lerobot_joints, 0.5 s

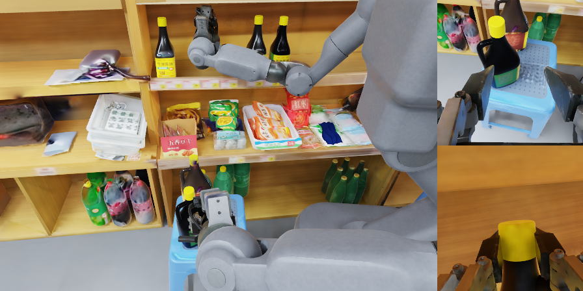R joints -22 83 39 62 -16 -7 75, 578 -593 589, 5 -96 28, -100 -5 1, 31. L joints 25 -24 24 -82 -41 -2 57, 474 249 306, 23 -77 -59, -96 -29 0, 51. Camera 397 704 870, 8 -79 -61, -99 -10 -1
{"right_j1.pos": -21.8, "right_j2.pos": 82.8, "right_j3.pos": 39.5, "right_j4.pos": 61.9, "right_j5.pos": -16.2, "right_j6.pos": -6.9, "right_j7.pos": 75.1, "right_grip.pos": 35, "left_j1.pos": 25.2, "left_j2.pos": -23.9, "left_j3.pos": 23.7, "left_j4.pos": -81.7, "left_j5.pos": -41.0, "left_j6.pos": -2.1, "left_j7.pos": 57.3, "left_grip.pos": 58}

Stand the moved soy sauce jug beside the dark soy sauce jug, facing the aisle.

{"right_j1.pos": -36.0, "right_j2.pos": 78.0, "right_j3.pos": 31.9, "right_j4.pos": 82.2, "right_j5.pos": -3.9, "right_j6.pos": -9.2, "right_j7.pos": 60.6, "right_grip.pos": 0, "left_j1.pos": 25.2, "left_j2.pos": -23.9, "left_j3.pos": 23.7, "left_j4.pos": -81.7, "left_j5.pos": -41.0, "left_j6.pos": -2.1, "left_j7.pos": 57.3, "left_grip.pos": 59}
